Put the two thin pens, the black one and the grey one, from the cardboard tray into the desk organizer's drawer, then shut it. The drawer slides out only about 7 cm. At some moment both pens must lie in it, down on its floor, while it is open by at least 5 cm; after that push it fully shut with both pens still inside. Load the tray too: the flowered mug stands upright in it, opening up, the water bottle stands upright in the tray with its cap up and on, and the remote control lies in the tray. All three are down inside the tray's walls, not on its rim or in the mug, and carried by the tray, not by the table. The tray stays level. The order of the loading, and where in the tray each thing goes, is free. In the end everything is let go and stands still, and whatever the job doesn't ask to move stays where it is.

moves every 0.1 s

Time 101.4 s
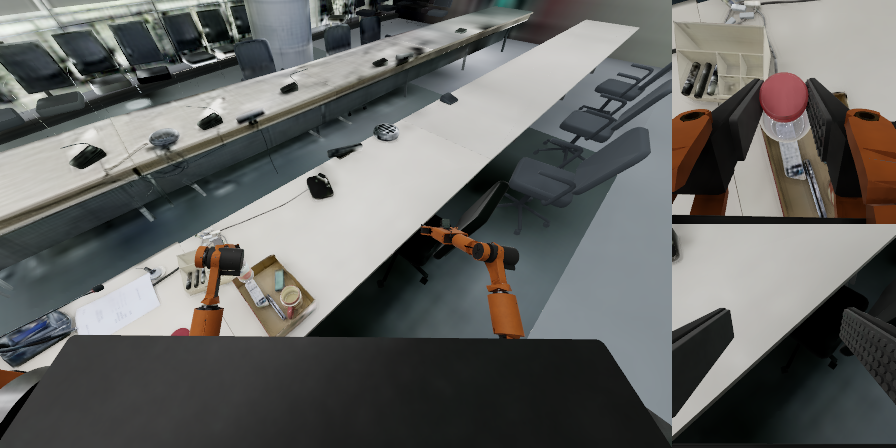C552 R602690392499565576600503499073e607649253 L404687357474582552590500544030e433650244 E500552

L521500512500504500490
L518499510500503500490e481503509
L510500505e471506506
L507500505500503501490
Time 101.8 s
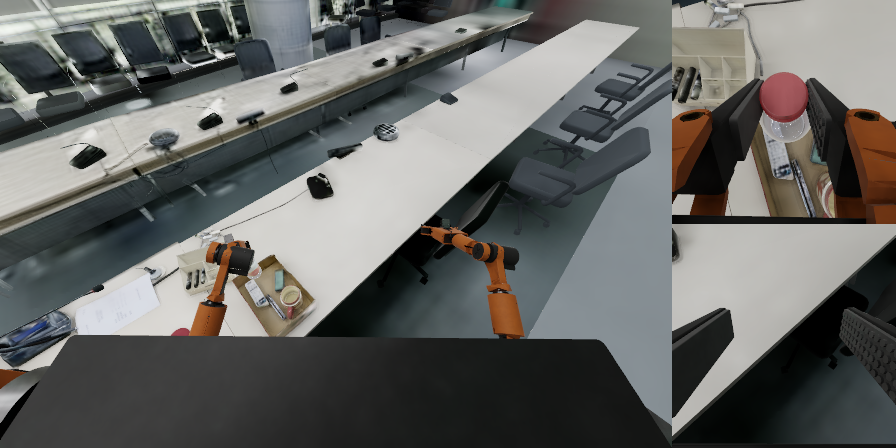C552 R602690392499565576600503499073e607649253 L410686361476582553591500541030e427651247 E500552

L509500506
L509499506500502500490e480502508
L507499504e473503509
L505499504
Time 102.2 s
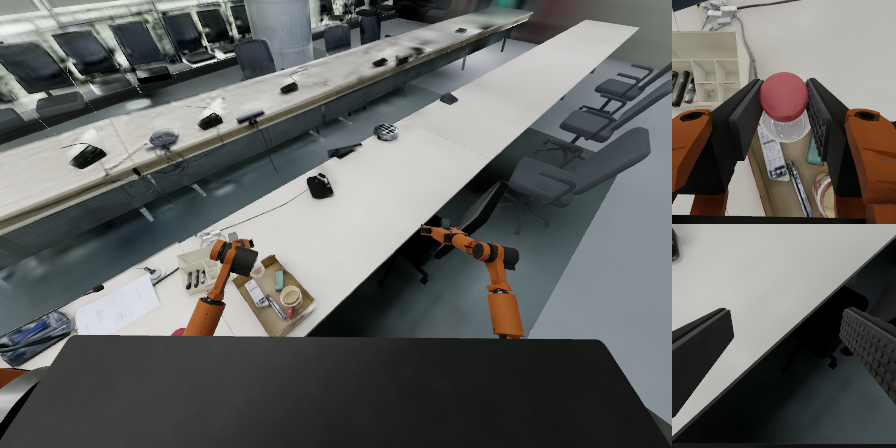C552 R602690392499565576600503499073e607649253 L414686363477582553592500539030e421651250 E500552

L505500503500501500490
L505500503e485500505
L505499503500501500490e481500507
L504499503
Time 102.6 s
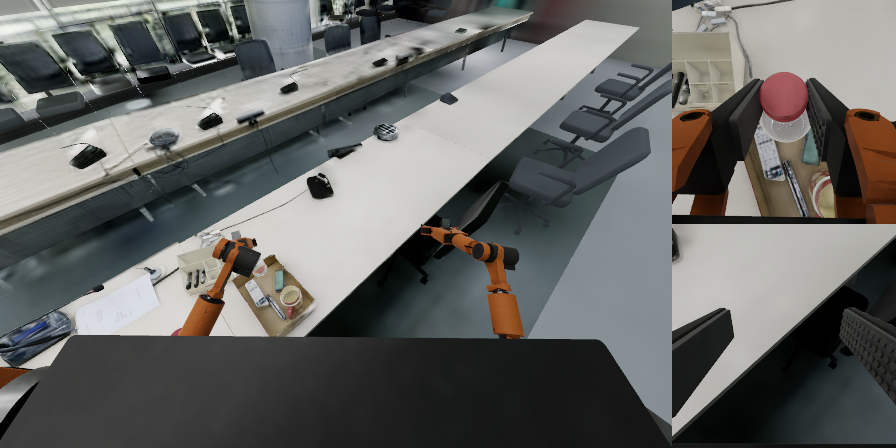C552 R602690392499565576600503499073e607649253 L416686364478582554593500537030e417651252 E500552

L502500502
Le492500501
Le492500501
hold
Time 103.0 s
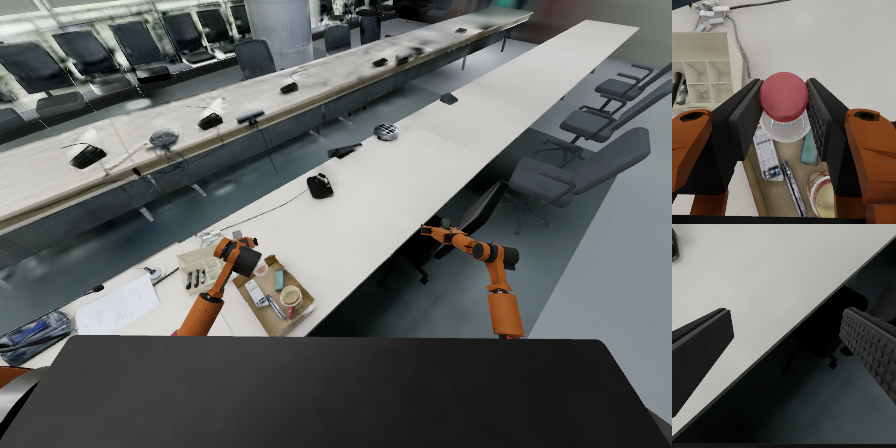C552 R602690392499565576600503499073e607649253 L417686364479582554593499537030e415651253 E500552

hold
hold
L502508498
L503517496
L502522497
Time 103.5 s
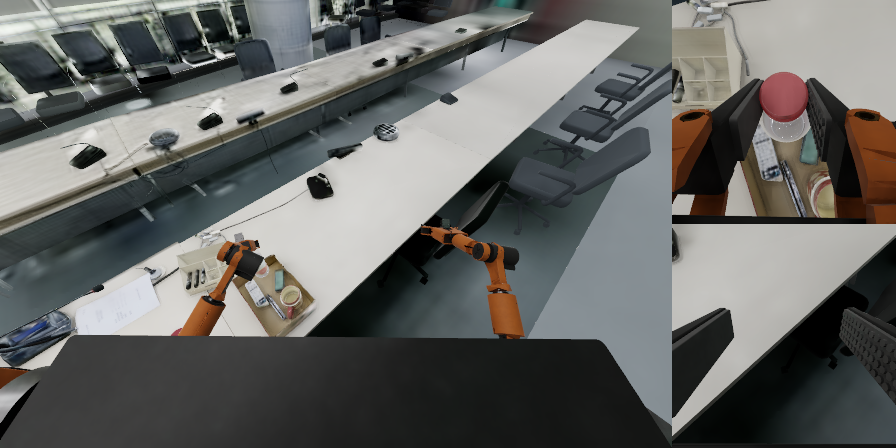C552 R602690392499565576600503499073e607649253 L418691364479582554593499537030e415651251 E500552

L501525498e487502492
L500527499e486501494
L499528500
L500525500
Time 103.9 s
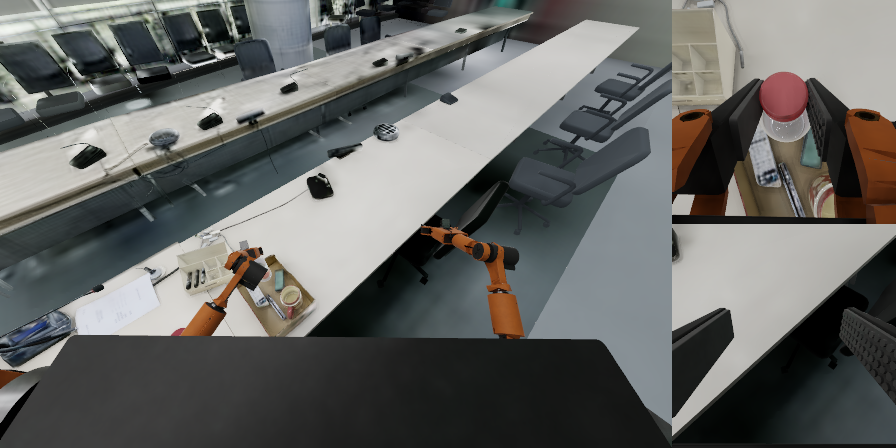C552 R602690392499565576600503499073e607649253 L418702364479582554593499537030e411652248 E500552

L500523500
L500515499
L500508499
L500507500
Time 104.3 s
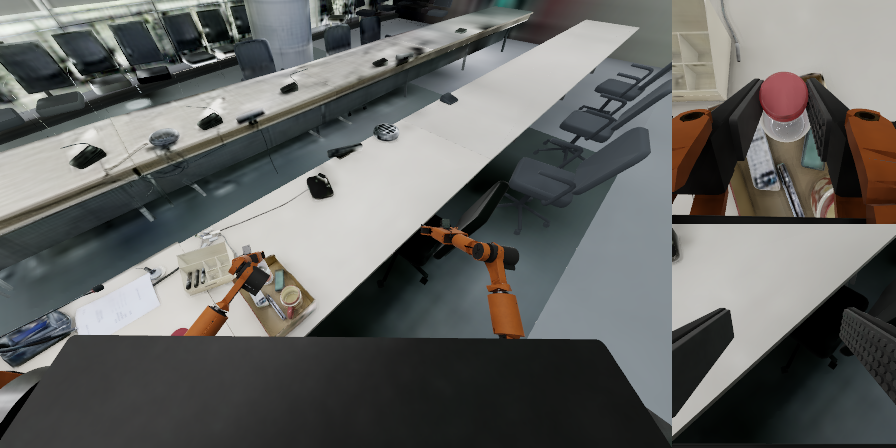C552 R602690392499565576600503499073e607649253 L418708363479582554593500537030e411652247 E500552

L500507500e493500500
L500504500500501500525e493500500
L499501500500501500525
L500500500500500500519
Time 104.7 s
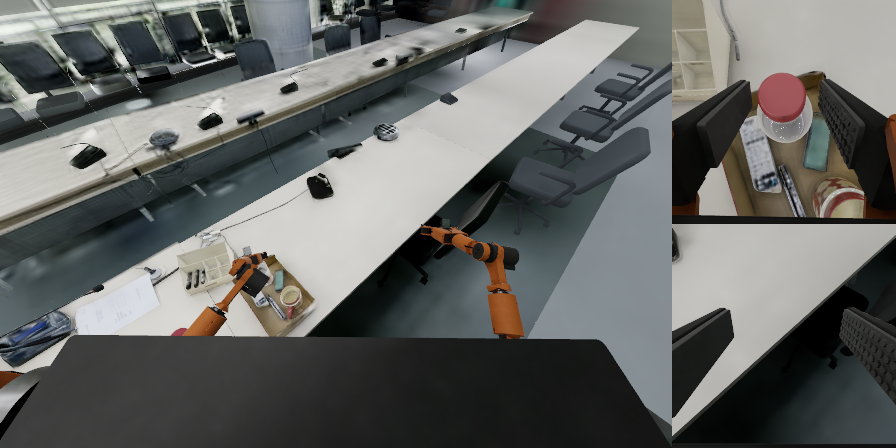C552 R602690392499565576600503499073e607649253 L418710363479582554593500537051e409652247 E500552

L500500500500500500505
hold
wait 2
L503490494
L505481488
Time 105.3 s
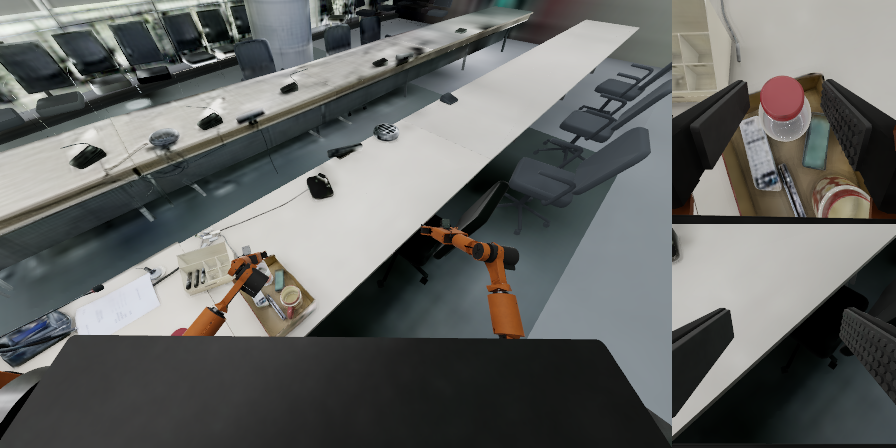C552 R602690392499565576600503499073e607649253 L418707362479581554593500536053e409652246 E500552

L505473489
L504467490
L503462493
L502458494
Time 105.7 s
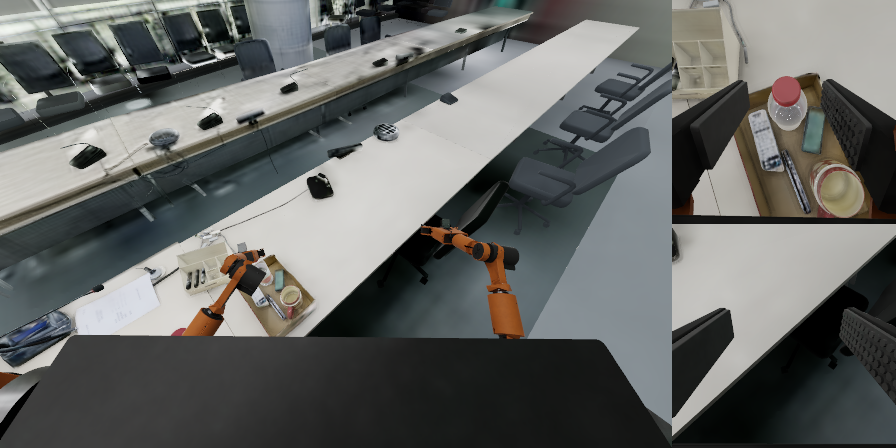C552 R602690392499565576600503499073e607649253 L420693357479582554593500536053e412652246 E500552

L502475497
L501495500
hold
hold
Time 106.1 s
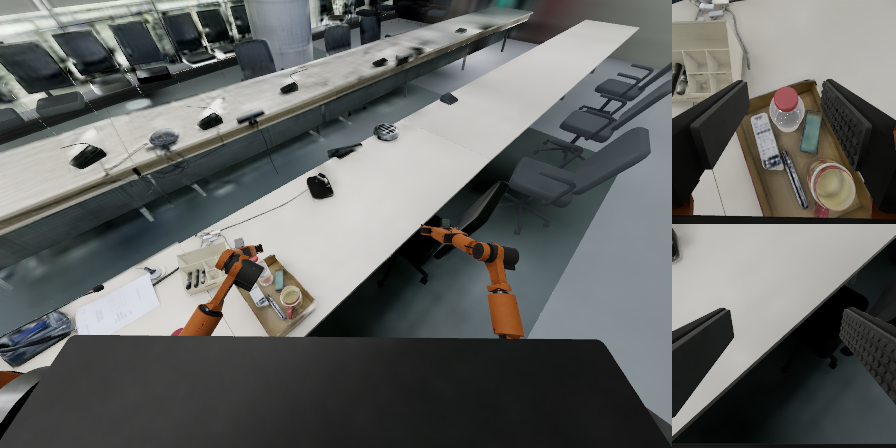C552 R602690392499565576600503499073e607649253 L420688358479581554593500537053e413652247 E500552

hold
hold
hold
hold
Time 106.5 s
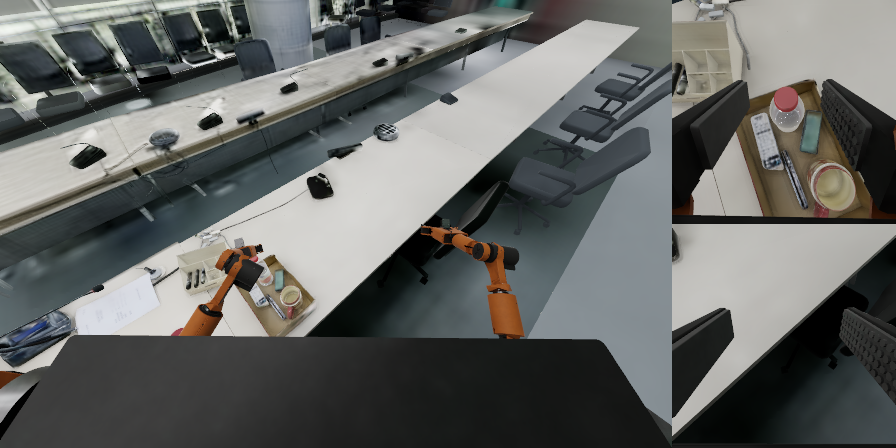C552 R602690392499565576600503499073e607649253 L420688358479581554593500537053e413652247 E500552

hold
hold
hold
hold
